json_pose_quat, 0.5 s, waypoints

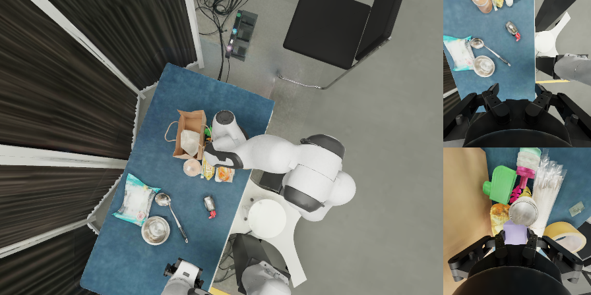R 415 -248 64, -5 30 -95, -92 -39 -7, 48. L 332 245 309, -1 1 -100, -100 3 1, 85. Camera 362 -160 1422, 3 -7 -100, -91 -40 0
{"right": {"position": [0.415, -0.248, 0.064], "rotation": [0.111, -0.827, 0.541, 0.105], "gripper": 0.048}, "left": {"position": [0.332, 0.245, 0.309], "rotation": [0.002, 0.698, -0.716, -0.006], "gripper": 0.085}}

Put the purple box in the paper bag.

{"right": {"position": [0.406, -0.252, 0.269], "rotation": [0.072, -0.947, 0.304, 0.074], "gripper": 0.009}}
